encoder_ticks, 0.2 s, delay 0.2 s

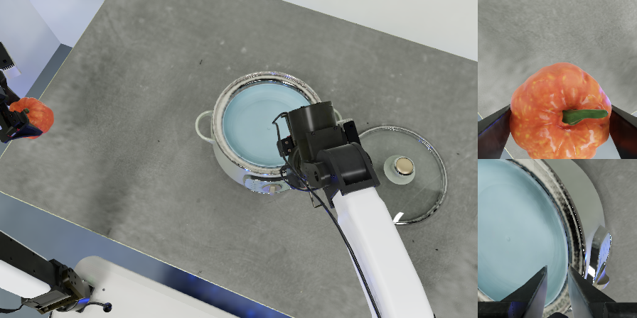R joints 37 116 112 -63 0 85, 388 -12 160, 28 25 -93, -69 -61 -38, 17. L joints 43 105 103 -89 16 74, 277 493 168, 15 -22 -96, -52 -85 12, 76. Camera 144 -5 802, 31 12 -94, 37 -93 0
2474,3364,3325,1334,2043,3016,17,2537,3244,3215,1039,2228,2890,76

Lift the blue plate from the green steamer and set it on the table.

2480,3385,3346,1351,2055,2934,12,2537,3244,3215,1039,2228,2890,55
